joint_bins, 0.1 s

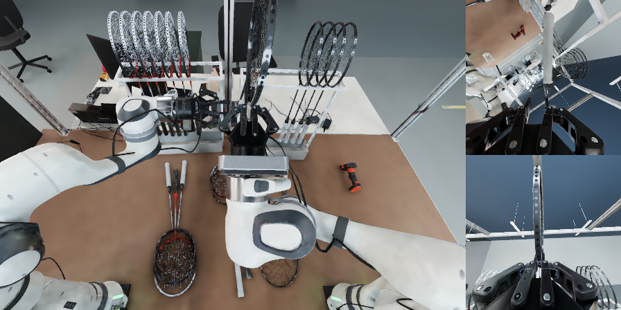R joints 46 -9 24 -107 -123 101 110, 368 -34 836, 83 -2 56, 0 -100 -3, 11. L joints -8 6 -23 -98 -96 123 -41, 543 18 640, 6 -100 0, 83 5 55, 35. Camera 6 8 1116, 58 -2 -81, 1 -100 3

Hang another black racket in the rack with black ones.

127 126 123 137 130 139 120 0 131 132 131 125 137 118 132 98
